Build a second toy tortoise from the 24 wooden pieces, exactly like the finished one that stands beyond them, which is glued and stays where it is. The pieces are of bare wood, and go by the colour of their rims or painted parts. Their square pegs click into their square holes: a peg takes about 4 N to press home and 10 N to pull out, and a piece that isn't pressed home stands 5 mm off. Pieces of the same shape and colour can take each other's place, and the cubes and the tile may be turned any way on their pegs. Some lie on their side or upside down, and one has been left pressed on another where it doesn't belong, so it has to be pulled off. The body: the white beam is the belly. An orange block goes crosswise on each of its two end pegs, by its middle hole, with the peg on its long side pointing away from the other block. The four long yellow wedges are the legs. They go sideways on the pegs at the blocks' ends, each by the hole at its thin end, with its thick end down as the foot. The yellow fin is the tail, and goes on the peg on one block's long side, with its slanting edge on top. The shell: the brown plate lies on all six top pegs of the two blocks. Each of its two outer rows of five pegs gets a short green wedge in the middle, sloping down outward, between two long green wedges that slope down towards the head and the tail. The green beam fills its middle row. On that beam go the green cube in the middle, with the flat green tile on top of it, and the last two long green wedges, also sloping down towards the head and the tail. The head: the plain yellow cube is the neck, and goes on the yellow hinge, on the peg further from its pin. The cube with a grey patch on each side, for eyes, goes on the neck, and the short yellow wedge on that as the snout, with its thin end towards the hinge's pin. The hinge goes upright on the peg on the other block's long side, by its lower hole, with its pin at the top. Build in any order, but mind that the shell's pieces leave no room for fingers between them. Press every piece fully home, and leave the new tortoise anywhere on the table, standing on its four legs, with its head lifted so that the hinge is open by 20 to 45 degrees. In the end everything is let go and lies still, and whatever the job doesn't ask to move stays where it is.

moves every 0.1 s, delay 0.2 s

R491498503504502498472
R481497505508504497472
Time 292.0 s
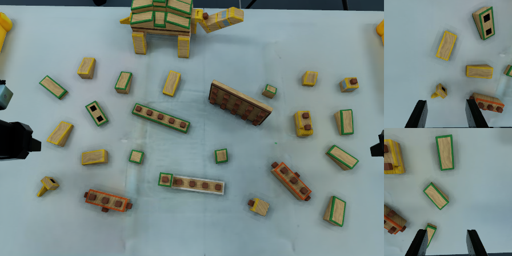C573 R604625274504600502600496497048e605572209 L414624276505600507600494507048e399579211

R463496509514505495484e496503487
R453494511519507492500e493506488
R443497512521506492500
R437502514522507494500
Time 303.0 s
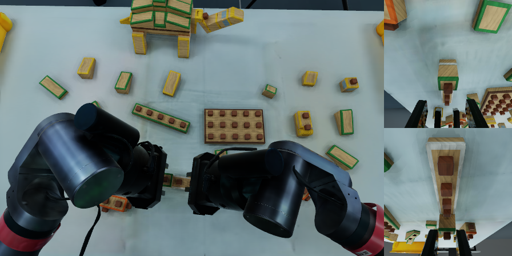C573 R498642260449586507487500401022e586585222 L484637261534594496512500599048e424593214

Re497502496
hold
hold
hold
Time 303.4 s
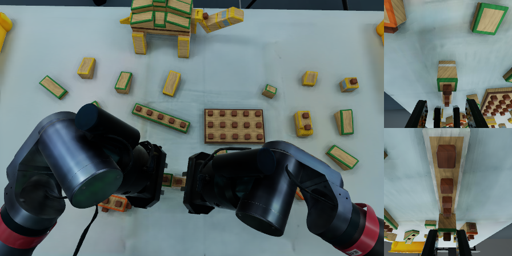C573 R497642260449586507488501401022e583586221 L484637261534594496512500599048e422592216

R495510500 L503509500
R489518501 L505518500499501499500
R488519501 L506523499
R490517502 L505525499
R494512501 L504521498e500500500
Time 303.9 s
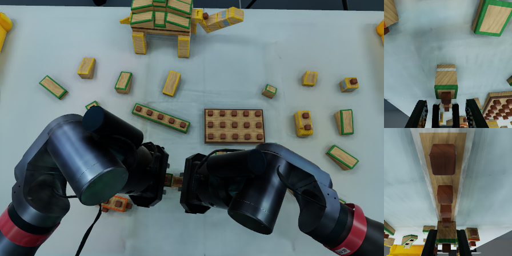C573 R494647260449586507487500401022e581587221 L485642262534594495513500599048e423592216

R496507500 L503517498e499500501
R498504501 L501508499
R498503501 L500502500
R499503500
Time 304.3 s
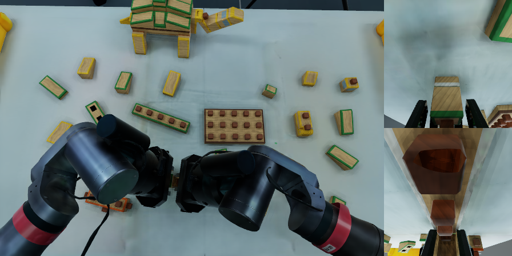C573 R492652260449586507487500401022e578589221 L487650261535594495513501599048e423592216

R500503500
R501503499
R501502499
R501502499
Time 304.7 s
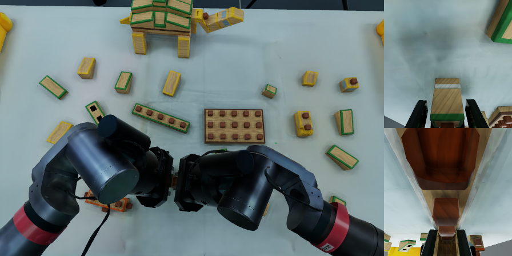C573 R492652261448585507487501401022e577589221 L487650261535594495513501599048e423592216

R501502499
R501502499
R501502499
R501502499
R501502499
R501502499
R501502499
R501502499
R501502499500500499478 L500500500500500500460
R501502499500500499478 L500500500500500500460
R502503500500500499488 L500500500500500500465
R503503500500500499488 L500500500500500500469
R503503500500500499487 L500500500500500500469
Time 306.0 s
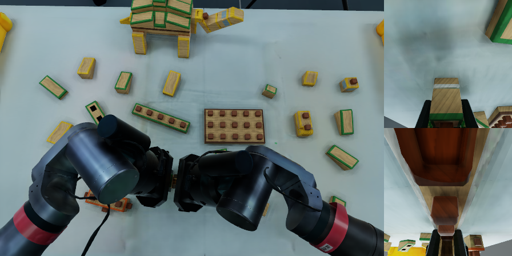C573 R491652261448585507487501401013e577589221 L487650261535594495513501599031e423592216

R502502500 L500500500500500500469
R503503499
R504504499
R505505498
R506505498
R506506497
R507507497
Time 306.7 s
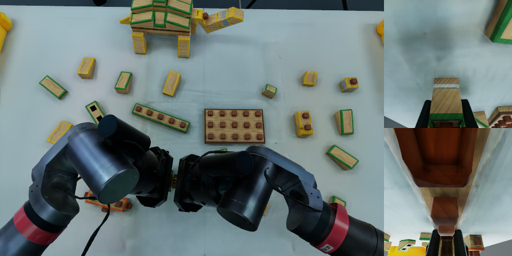C573 R491652261448585507487501401013e577589221 L487650261535594495513501599031e423592216

R508507496
R509508496
R509508496
R508508496499500497490
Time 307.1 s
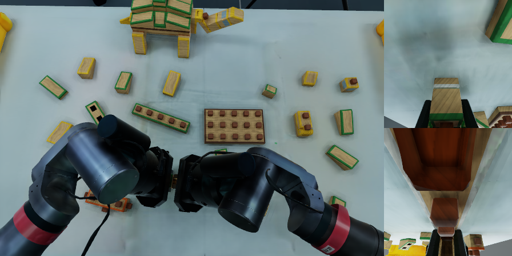C573 R491652261447584508487501401013e578589221 L487650261535594495513501599031e423592216

R508508496498500497490
R509508496498500497490
R509508496499500497490
R508508496499499497490
R508508496499499497490
R508508496499500497490
R509508496498500497490
R509508496498500497490
R508508496499500497490
R508508496499500497490
R508508496499500497490
R508508496499499497490 L500499500
R508508496499499497490 L500497501
R508508496499500497490 L500496501
R509508496498500497490 L500495502
R509508496498500497490 L501494502
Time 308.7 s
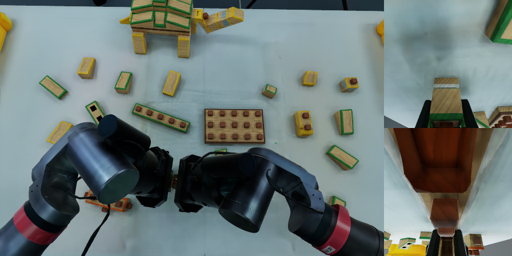C573 R491652261447584508487502401013e578589221 L487650261534594494513501599031e423592216

R509508496499500497490 L501495503
R508508496499500497490 L500495503
R508508496499500497490 L500494503
R509508496499500497490 L500495504
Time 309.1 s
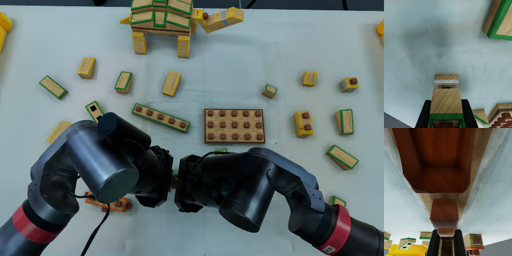C573 R491652261447584508487501401013e578589221 L487648261534594494514501599031e423592216

R509508496499500497490 L499495504
R508508496499500497490 L499497504
R508508496499500497490 L499498504
R508508496499499497490 L499499504
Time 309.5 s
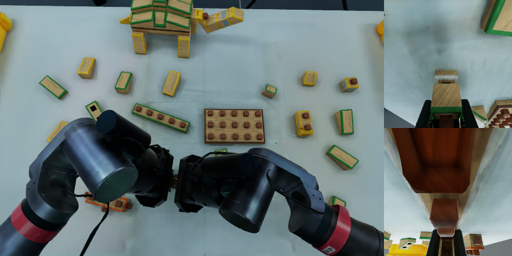C573 R491652261447584508487501401013e578589221 L487647261534594494514502599031e423592217

R508508496498499497490 L499499504
R508508496498500497490 L499499504
R509508496499500497490 L499499504
R508508496499500497490 L499499504
R508508496499499497490 L499499503
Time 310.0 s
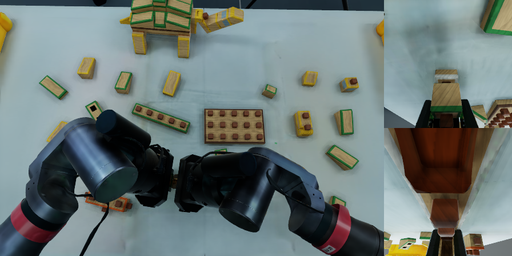C573 R491652261447584508487501401013e578589221 L487646261535594494514502599031e423592217

R508508496499499497490 L499499503
R508508496499500497490 L499499503
R508508496499500497490 L499499503
R508508496499500497490 L499499503
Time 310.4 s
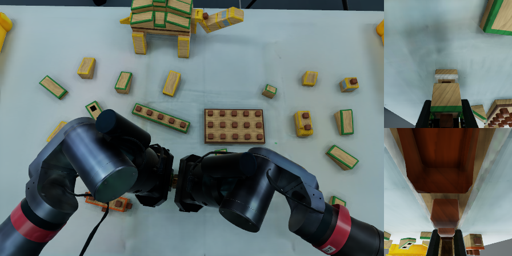C573 R491652261447584508487501401013e578589221 L487646261535594494514502599031e423592217

R508508495499499497490 L499500503
R508508495499499497490 L499500502
R508508495498500497490 L499500502
R508508495498500497490 L499500502
R508508495499500497490 L499500502
R505505497499499497490 L499497502
R503503498498499497490 L499494502
R502502499498499497490 L499493502
R500501499 L499495499
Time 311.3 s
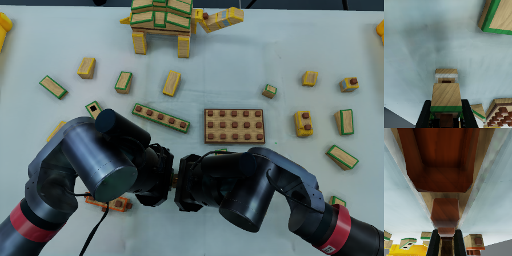C573 R491652261447585508487501401013e578589221 L487645262535594495513501599031e423592217

L500498496
R501501499 L500500496e496499503
R501501499 L500501496e496499502
R501501499 L501501495
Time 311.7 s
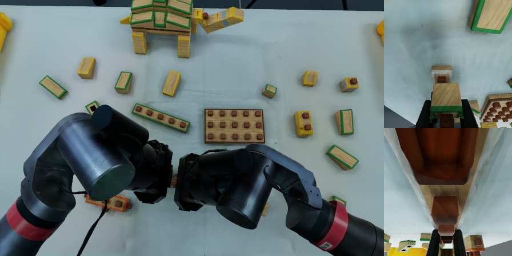C573 R491652261449586507488500401013e577589222 L487644263535594496513500599031e423592218

R501501499 L502501495
R501501499 L502501495
R501501499 L501501496
L501501497
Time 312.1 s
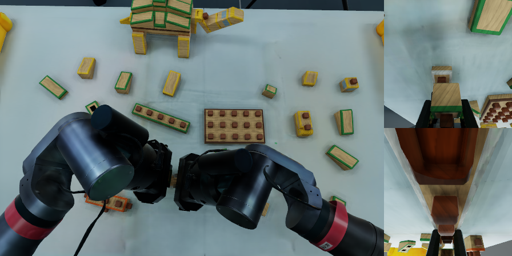C573 R491652261449586507488500401013e577589222 L486643263535594496513500599031e422592219

L500501498
hold
hold
hold
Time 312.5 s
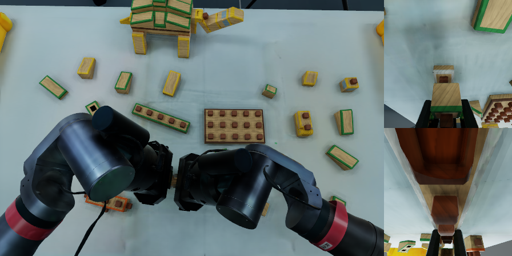C573 R491652261449586507488500401013e577589222 L487644263535594495513500599031e422592219

hold
R500501499500500500514
R500501499500500500508
R500501499500500500506
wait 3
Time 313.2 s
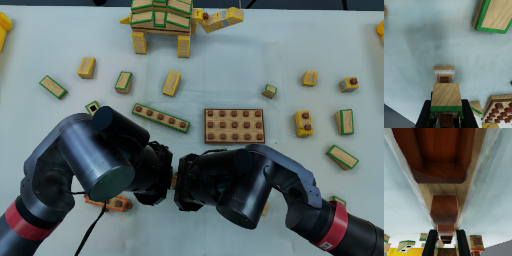C573 R491652261449586506488500401021e577589222 L487644263535594495513501599031e422592218

R503491499
R506481499
R510469503
R514464506502500500500
R531464511502498495500 L500491502
R543465516503496492500 L499483505500501500490e493496514
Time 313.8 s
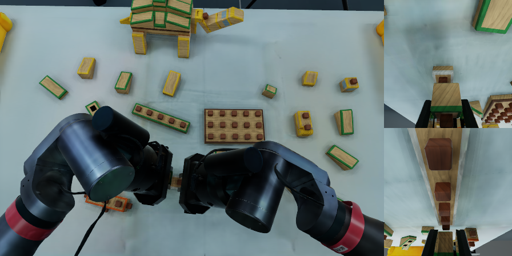C573 R495646260450587505488499401021e580587222 L487644263535594495513501599031e422592218

R553469521504495491500e529481510 L497481527501504499490e493493532
R556472520503495491500e529479506 L493484543501508499490
R559477520502496491500 L490489558501508498490
R560480520502495491500 L490494563501508498490
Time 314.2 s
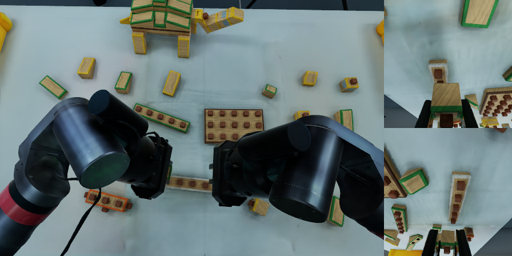C573 R515633264462592503495502400021e592579226 L486639267535593492518502598031e421590227

R560481521502495491500 L490499563501507499490
R560482521503496491500 L491501558501506498490
R561484521503496491500e523472496 L493506546501505498490e509481537
R562485519502495490500e520474494 L496510536500504498490e511483530
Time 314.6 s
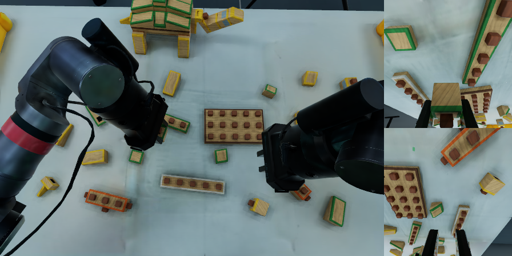C573 R540626270475597501503502400021e605567228 L482638291536592487531501595031e424584245

R559490518501496490500 L497513520
R557495518501496490500 L500512508
R547499515500496492500 L502507501
R538500513501496493500 L501502500
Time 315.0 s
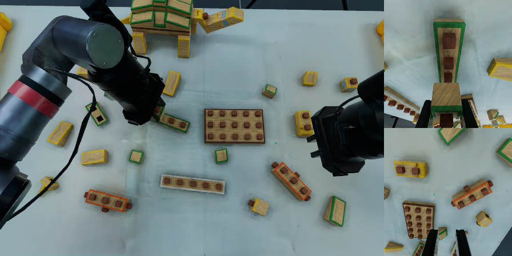C573 R566622276490600500511501401021e613557227 L481642302538591485535501594031e428579255

R525500511501497495500 L502499501
R517500509502498497500 L502499501
R507499506
R501499504
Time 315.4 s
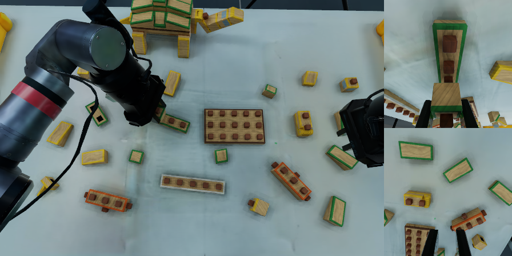C573 R581622280500600499516499401021e616551227 L481643302538591485535501594031e428579255

R498499504
R498499504
R497498504
R497498503
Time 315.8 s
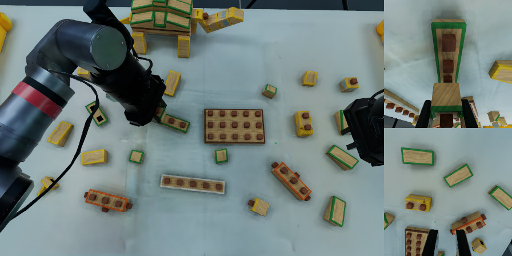C573 R583623280501600499516499401021e616551227 L481643302538591485535501594031e428579255

R497498502
R499499501
R499500501
Re498504500
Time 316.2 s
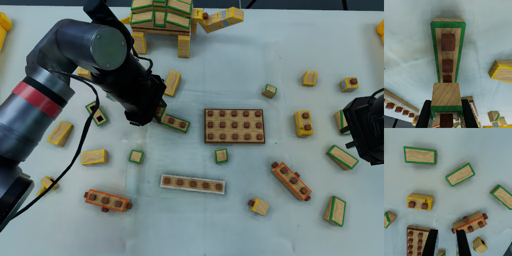C573 R582622281500600500516500401021e616551227 L481643303538591485535501594031e428579255

hold
hold
hold
hold
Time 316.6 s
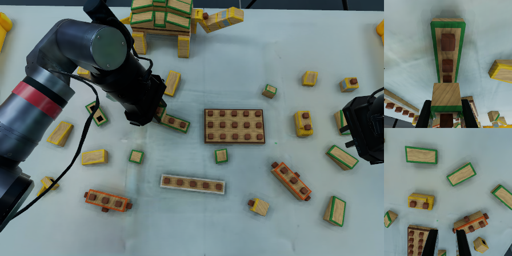C573 R582622281500600501516501401021e616551226 L481643303538591485535501594031e428579255

L500503500500501500490
L500506500
L500506499
L500505499
L499505499
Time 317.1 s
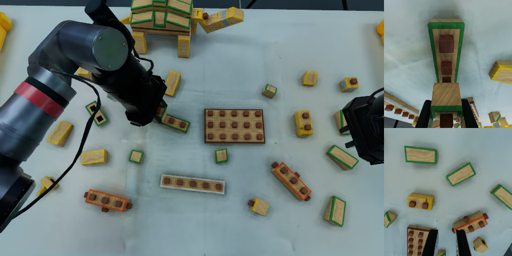C573 R582622281500600501516501401021e616551226 L481644303538591485536500593031e429579255

L499505499
L499503499
L499502499
hold
